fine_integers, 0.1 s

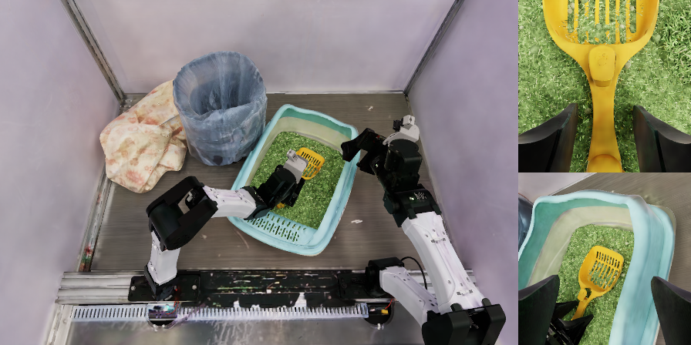R 320 -250 249, 93 9 -36, -9 -89 -44, 87. L 310 -75 40, 66 -50 -57, -60 -80 0, 50. Camera -154 28 978, 49 0 -87, -1 -100 0
31970,-24986,24941,-23052,4641,-15378,8700,31033,-7547,3967,24148,-8073,12677,4960

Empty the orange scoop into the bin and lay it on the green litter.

31971,-24990,24942,-23048,4662,-15404,8700,28705,-5207,12072,22221,-10147,12187,5032
